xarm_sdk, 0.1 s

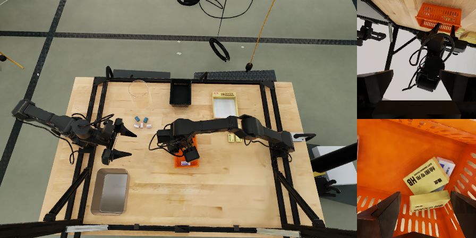R 0 -19 39, 8 -15 -99, 93 36 3, 50. L -57 211 201, -15 -97 -21, 96 -10 -25, 80. Camera -295 25 1009, 40 0 -92, 2 -100 0
right.set_servo_cartesian([-0.5, -19.1, 38.8, 178.5, 9.6, 110.7])
right.set_gripper_position(531)
left.set_servo_cartesian([-56.9, 211.1, 200.5, -129.0, 71.0, 133.6])
left.set_gripper_position(850)

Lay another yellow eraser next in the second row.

right.set_servo_cartesian([0.4, -19.7, 35.6, 178.5, 9.0, 110.8])
right.set_gripper_position(496)
left.set_servo_cartesian([-57.2, 211.1, 200.6, -129.0, 71.0, 133.6])
